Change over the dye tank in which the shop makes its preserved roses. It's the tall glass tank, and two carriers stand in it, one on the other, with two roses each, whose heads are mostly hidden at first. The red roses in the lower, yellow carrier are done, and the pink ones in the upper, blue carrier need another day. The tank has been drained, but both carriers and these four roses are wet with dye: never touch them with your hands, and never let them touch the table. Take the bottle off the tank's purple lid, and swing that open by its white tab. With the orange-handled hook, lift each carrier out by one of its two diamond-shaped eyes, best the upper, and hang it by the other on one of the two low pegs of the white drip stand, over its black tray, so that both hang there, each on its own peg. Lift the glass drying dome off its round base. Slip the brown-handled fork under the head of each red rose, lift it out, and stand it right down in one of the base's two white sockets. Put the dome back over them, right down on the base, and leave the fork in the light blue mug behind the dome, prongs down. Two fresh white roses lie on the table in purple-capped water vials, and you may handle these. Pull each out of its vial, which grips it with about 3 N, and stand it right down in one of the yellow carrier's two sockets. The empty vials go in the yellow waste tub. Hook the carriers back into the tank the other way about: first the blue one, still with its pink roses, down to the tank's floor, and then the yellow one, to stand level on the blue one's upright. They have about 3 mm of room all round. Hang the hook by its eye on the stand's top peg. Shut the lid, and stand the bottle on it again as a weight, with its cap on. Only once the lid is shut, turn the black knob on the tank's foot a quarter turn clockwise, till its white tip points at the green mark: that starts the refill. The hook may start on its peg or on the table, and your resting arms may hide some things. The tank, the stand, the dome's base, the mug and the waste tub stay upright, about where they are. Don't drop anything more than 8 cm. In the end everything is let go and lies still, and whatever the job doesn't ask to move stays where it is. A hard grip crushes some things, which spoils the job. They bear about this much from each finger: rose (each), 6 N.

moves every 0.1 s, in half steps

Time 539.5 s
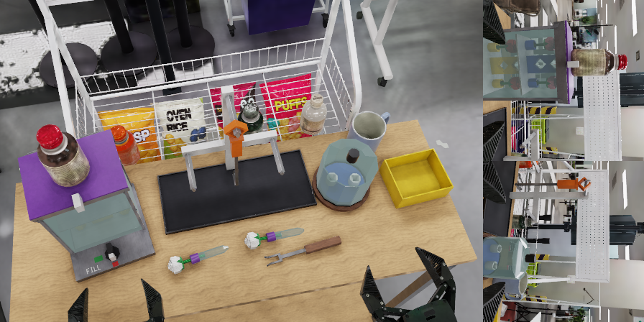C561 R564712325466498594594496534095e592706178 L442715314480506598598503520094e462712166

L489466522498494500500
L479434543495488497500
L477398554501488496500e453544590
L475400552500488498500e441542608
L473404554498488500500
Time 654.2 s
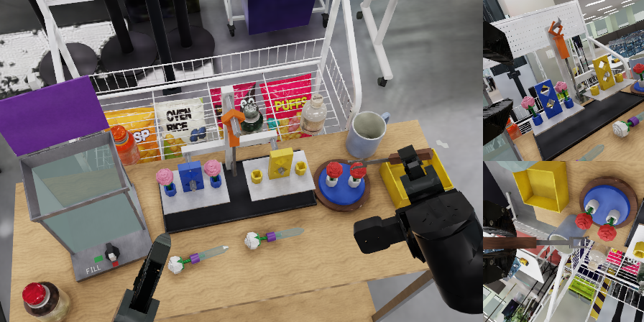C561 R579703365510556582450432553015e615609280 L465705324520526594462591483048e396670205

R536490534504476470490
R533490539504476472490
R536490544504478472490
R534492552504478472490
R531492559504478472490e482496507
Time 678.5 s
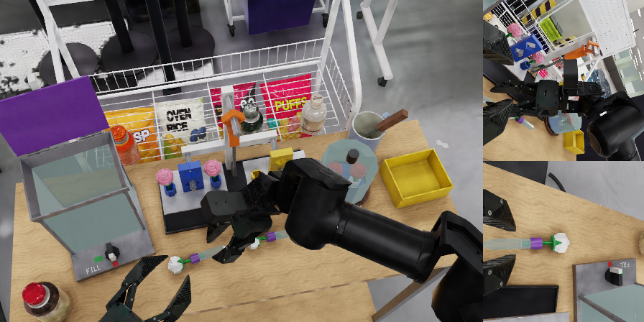C561 R483751333448584482467500594033e583684295 L473707313550531581575531442048e394646201

R491518496
R488518498500498498500
R487520493
R493518496
R495516497
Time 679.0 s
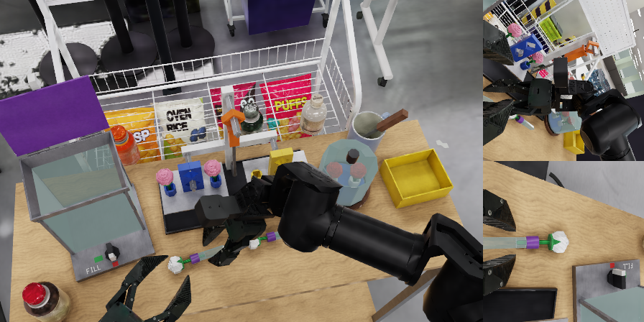C561 R481754333449584482466500594033e580685294 L473707313550531581575531442048e394646201

R493516496
R491516496
R493514496
R496508497500498500474
R498504498500498500474
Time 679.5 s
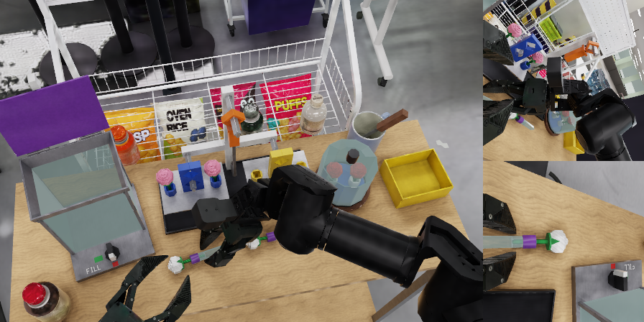C561 R479757332449584481466500594021e578686294 L473707313550531581575531442048e394646201

R500504498500500500481
R500502498500500500493
R500504498500500500493
R502502498500500500493
hold
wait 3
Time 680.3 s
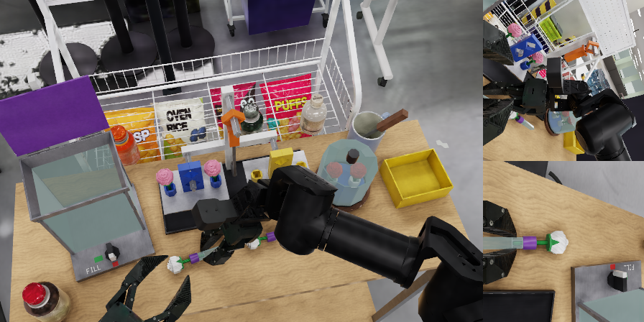C561 R479757332449584481466500594015e579686294 L473707313550531581575531442048e394646201

R503474495
R506444489
R501444496
R522454504501502506490 L527508508
R552466507498504510490 L554518517
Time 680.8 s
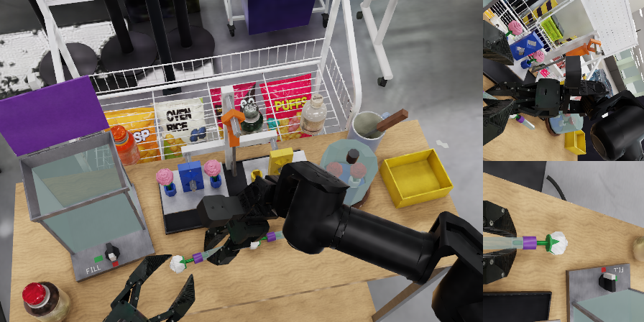C561 R484748330447583481467500594015e586684294 L476710314550532581575531442048e394651203

R551474512498504510490 L552512513
R544478507498502510490 L546506514
R552478505498504512490 L549510518
R566482516500506512490 L554510517
R565482513499504514490 L552510517
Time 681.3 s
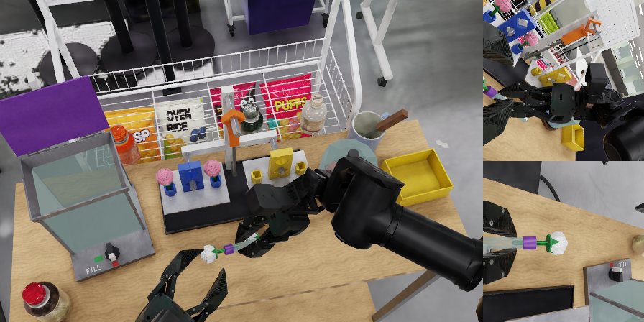C561 R499745333439577481471500596015e603685290 L489714318550532581575531442048e397672208

R563480511497504514490 L554512517
R565482513498506512490 L552512517
R563480513499506514490 L549514518
R565480513499506514490 L547516520
R567482514498506512490 L549516518
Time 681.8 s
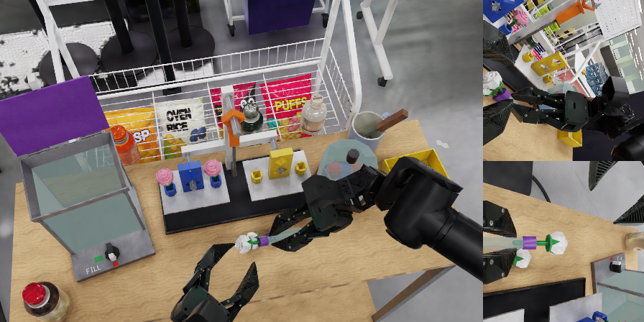C561 R517741335430569483476500597015e618684282 L503718322550531581575531441048e405689216

R565482513498504512490e539506467 L547516518
R566482516498506512490e537506467 L547516518
R566484516498508512490 L547516520e545550530
R566482516500506512490 L543516519e544544525
R558484514500504512490 L536516515
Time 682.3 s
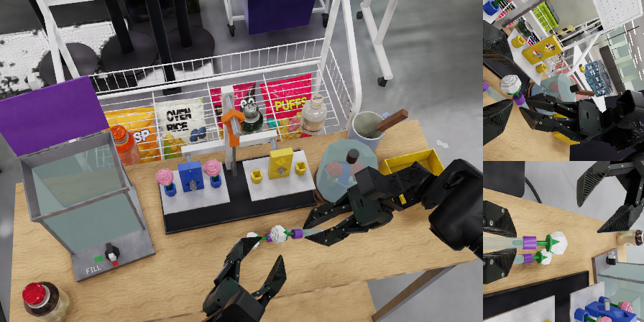C561 R533738338423561484480500598015e627684275 L515722326550531581575531441048e415701223

R549488512498504510490 L528514512
R539488510498504508490 L520508512
R527490510 L512506511
R513492507 L512506511
R501492504 L514504513
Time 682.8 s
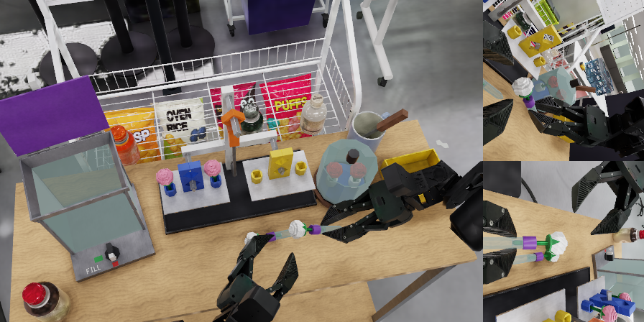C561 R541737339420558485482501598015e630683273 L521725329551531580575531441048e420705227

R499492504 L512504511
R497492504 L508504510
R497492504 L508504510
R497492504 L510504510
R498492502 L510504510
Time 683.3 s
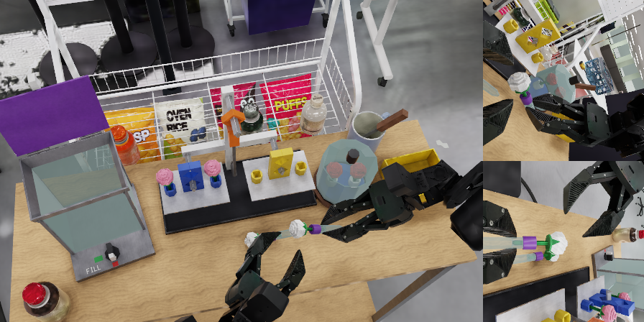C561 R541737339420558485482501598015e630683273 L524726330551531580575531441048e423707229

R498494502 L505502507
L499500504
L497498504
L497498504
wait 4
L505504515
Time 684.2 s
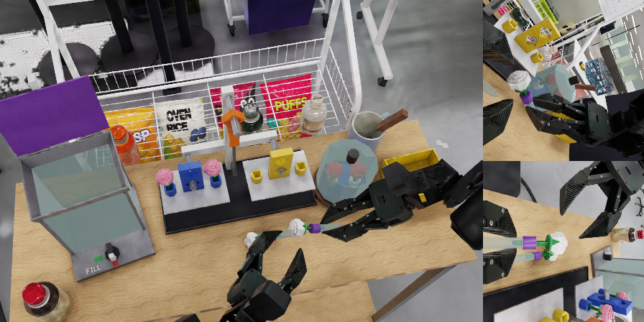C561 R541736339420558485482500598015e630683273 L525726332550531581575531442048e424707230

L511508525
L513510525
L512508521
L511506517
L510504512
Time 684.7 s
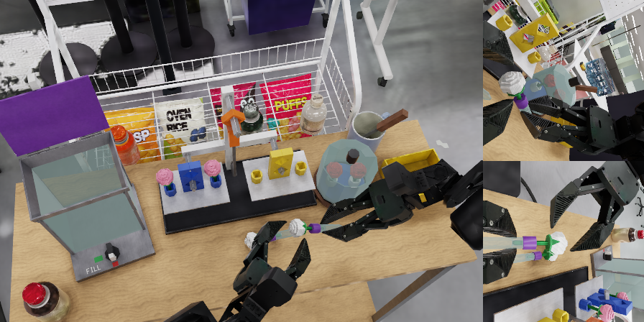C561 R541736339420558485482500598015e630683273 L527728337550531581575531442048e428709234

L508504512
L508504512
L508504512
L509504508
L505500505500502498485
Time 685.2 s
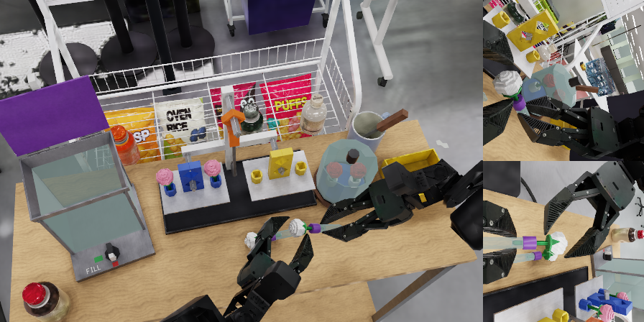C561 R541736339420558485482500598015e630683273 L529729340550531581575531442046e430709236

L502500500500502498485
L500500500500500500489
hold
hold
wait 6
L500500500500500500506
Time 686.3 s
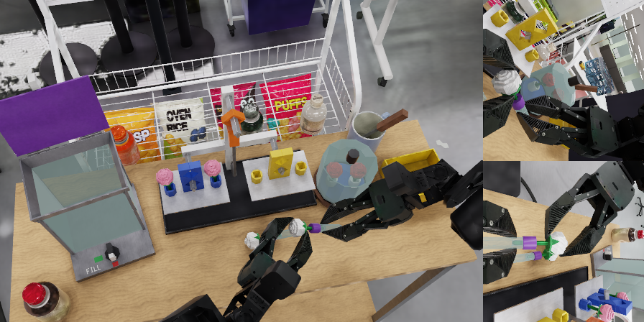C561 R541736339420558485482500598015e630683273 L529729340550531581575531441035e430709236

L500500500500500500506
L500500500500500500505
hold
hold
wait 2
L500500500500500500493
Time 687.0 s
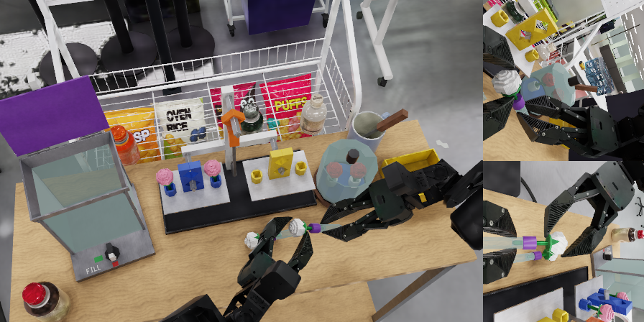C561 R541736339420558485482500598015e630683273 L529729340550531581575531441040e430709236

L500500500500500500493
L500500500500500500494
hold
hold
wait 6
L490496498
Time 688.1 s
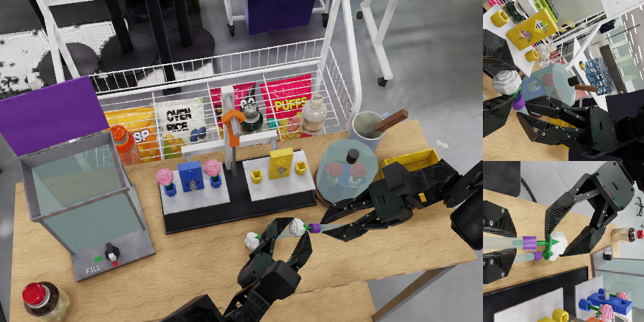C561 R541736339420558485482500598015e630683273 L529729340551531581575531441034e430709235

L480492496
L472488496
R504502503 L470486496
L474488497
L480490498
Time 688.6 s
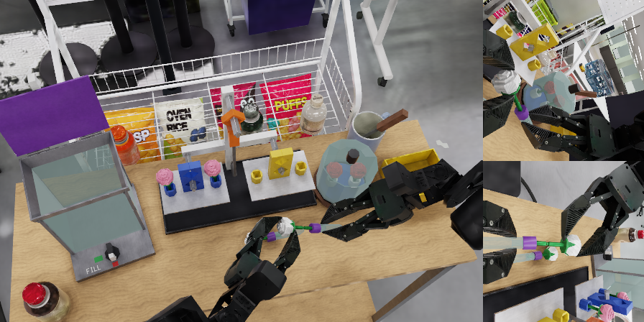C561 R541736340420558485482500598015e630683273 L523726339550531581575532442034e425707233

L487494495
L489494496
L489494496
L489494496
L489496496
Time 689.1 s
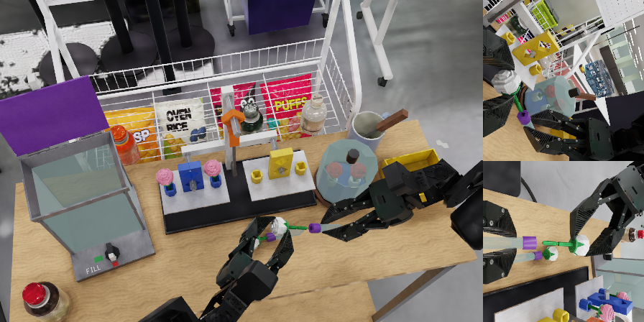C561 R541736340420558485482500598015e630683273 L519724338550531581575531442034e422705232

L495498497
hold
hold
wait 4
R529494500500508492490 L506498509500504510500
R559490502499516485490 L512494519501508523500
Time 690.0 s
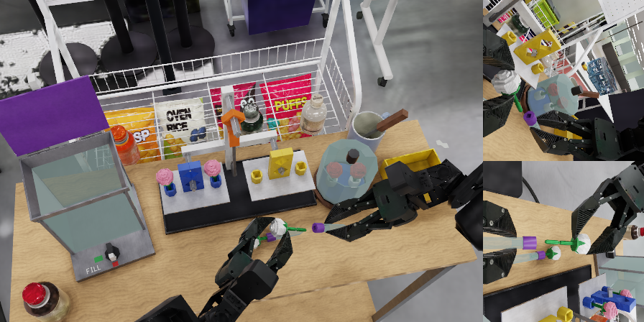C561 R545735340421561488486501599015e632681271 L520725339550534579572534440034e422704234

R563490503499516484490 L514486523505508524500
R557490499497516483490 L514488523505508524500
R561488500497518483490 L514494523503508525500
R558488504499516485490 L511490525503506523500
R557488501499516485490 L511492525503506523500
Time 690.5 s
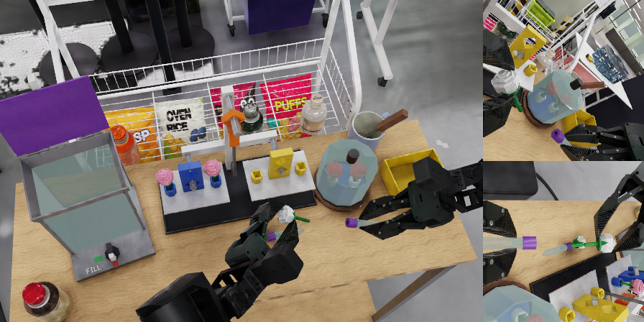C561 R561733341430571499502504600015e641671265 L524723344548542577558550436034e426699247

R565488503498518481490 L513494525505508527500
R558488504499516484490 L510492522503506523500
R554490515499516485490 L511492525503506525500
R561496523497516483490 L512492529504508529500
R549496522498512487490 L511490525505508524500
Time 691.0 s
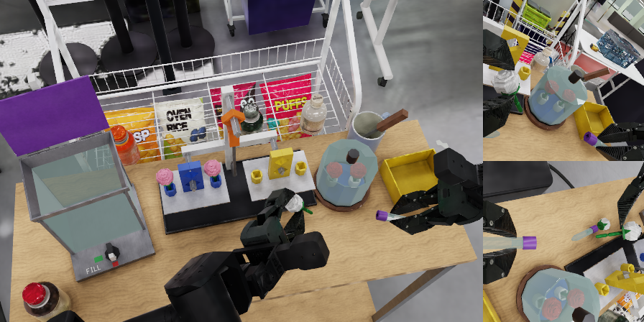C561 R577731344442581507518505598015e645665262 L528721349543550575541563434034e432690261

R540502535500512490490 L507494524504506521500
R543510550498512487490 L509496524503506525500
R535510548498510491490e478526526 L509490526505506524500
R530512553499510494490e474528529 L507492526503506523500
R531516559500510492490 L507494528503506525500
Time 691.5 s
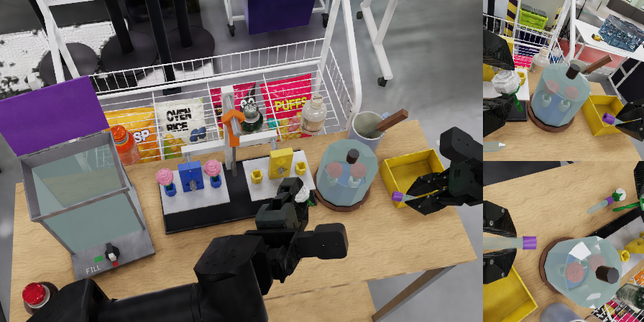C561 R587733356450586511527503596015e640669268 L531720354538557573523571433034e438680271

R531516559498510491490 L508490530505506526500
R533516560498510491490 L504492531505506526500
R534518562498512491490 L503494533505506526500
R532516562500510492490 L505492536505506524500
R531524557500510492490 L506492542505506526500
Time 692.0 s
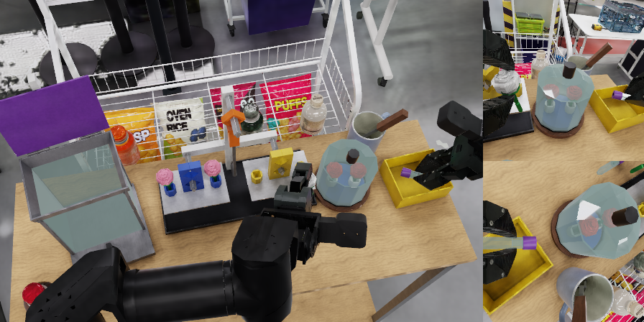C561 R595737372459590515536501593015e631672278 L534719360530563572502575434034e446668279

R530530553498510491490 L502492549505506527500
R522530541497508493490 L499492545505506524500
R511532525499506496490 L493496545505504517500
R506534509 L491500543503502515500
R502534502498502498490 L490498541504500511500
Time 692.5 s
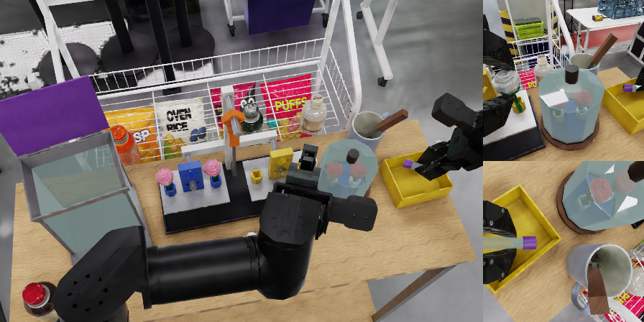C561 R600745379463592516541501591015e623673285 L535719370523565572486575436034e454658283

R502530500 L491496533502500509500
R500524500499502496490 L492498529502500509500
R500522500 L495496525503502507500
R496520499 L494498521e506506501
R498520500 L492496521503500505500e506508501
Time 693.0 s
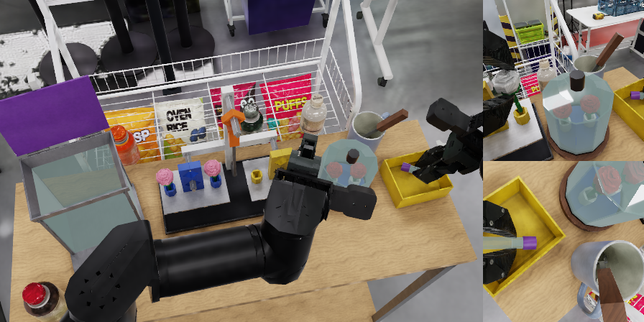C561 R600749380465592516542500591015e621675285 L534719376521566572481575437034e457657283

R500518500 L496502518501500506500
R500518500 L497502516
R500512498500502498514 L495494513
R498508498500502498513 L494494509
R498504498500500500510 L497496505
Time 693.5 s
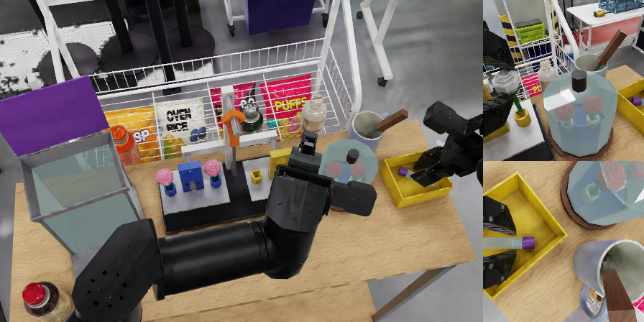C561 R600751380466593516543500590024e620676285 L534719377520567572479575437034e458657284

L497496505
L497496505
L499496504
hold
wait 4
R500474498 L498508500
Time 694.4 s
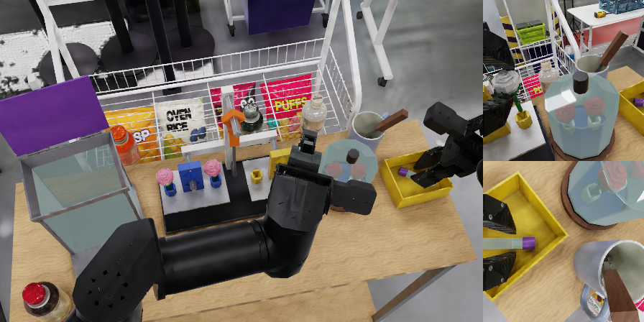C561 R600751379466593516543500590026e621675285 L534719378519566573479575437034e458657284

R501450494 L496516499502500502500
R501440496 L496524499
R497448495 L498526498
R497458495 L500520498
R496474497 L501514496
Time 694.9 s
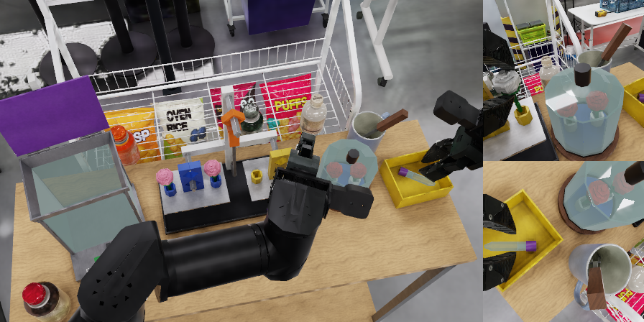C561 R600740378466593516543500590026e625672283 L533723378518566573478575438034e459659283

R498480500 L500512498e496520497
R498480498 L500512498e496522497
R500478498 L499516496
R498482498 L498510498
R498482498 L498510500
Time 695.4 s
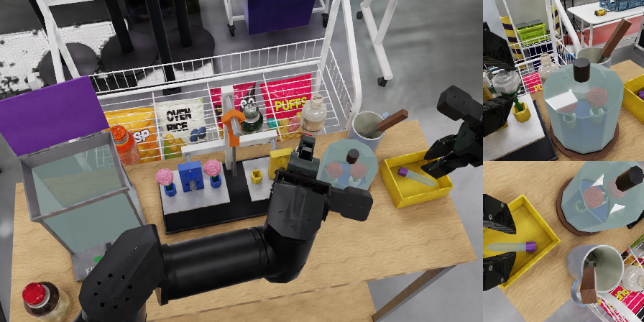C561 R600736377466593516543500590026e626670283 L533725378519566573478575438034e459662283

R500482498 L498510500
R500482498 L500510500
R500488498 L500508498
R500492500 L500508498500500500512
L500506498500500500512e496512497
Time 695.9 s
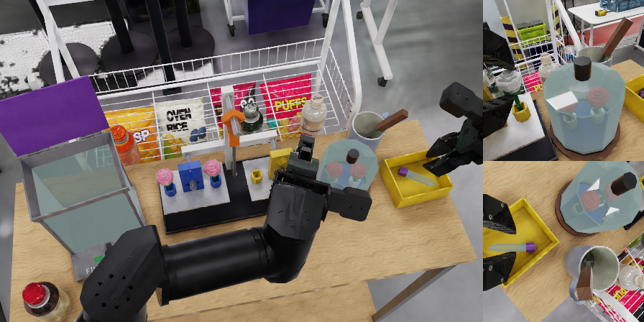C561 R600733377466593517543500590026e627669283 L533725378519565573478576438039e459663283

L501506496500500500509
L499506496
L499504496
hold
hold
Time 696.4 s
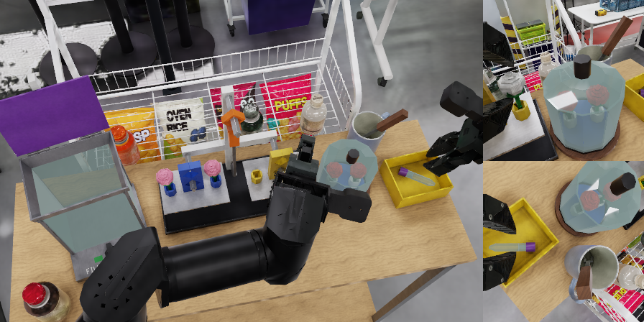C561 R600733377466593516543500590026e627669283 L533726378518565573478576438044e458664283

hold
hold
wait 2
R480498478500494500507 L495484483
R460494455502488502507 L491468465
R450492445503484505505 L494456458
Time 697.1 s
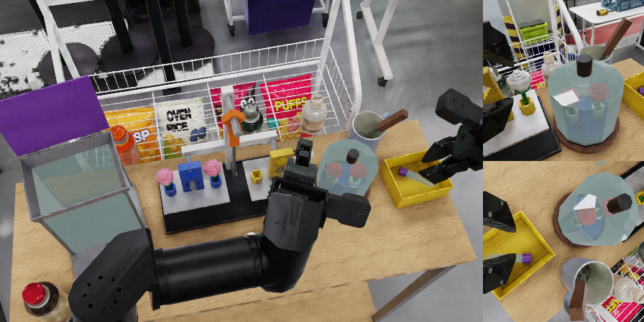C561 R596732371464592515538500592031e630669280 L531723373518566573478575438044e455663282

R467494463504490503500 L502470472
R466494465504490503500 L497478473499500494500
R457492452504486503500 L488480467498498489500
R452490443504484503500 L490478461498498489500
R469494463502490502500 L500488471499500494500
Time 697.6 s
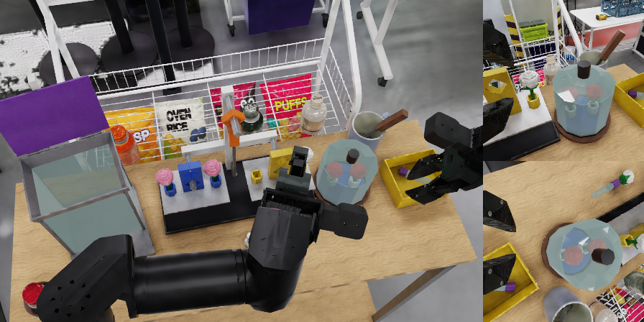C561 R586730360460591513528498596031e637669273 L529717366521565573484576437044e448662280

R468494465502490502500 L497494475500498488500
R458492455503488505500 L486498469498494481500
R450490445505486505500 L483502462497492477500
R471496463504490503500 L497498475499496485500e477536483
R464500468502490502500 L493504472497496483500
